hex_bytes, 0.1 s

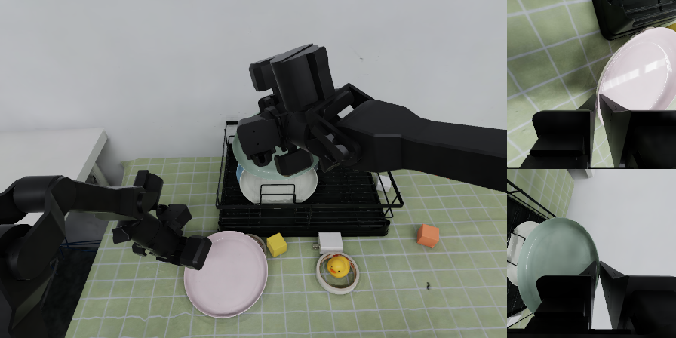R 10 336 439, -35 44 83, -24 -90 38, 3. L -173 635 302, 37 93 2, 87 -34 -36, 3. Camera 663, -3 74 67, 100 4 0

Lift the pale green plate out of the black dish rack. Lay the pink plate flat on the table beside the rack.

800800800800800800FFF7C983979F7E47D47EAFFF
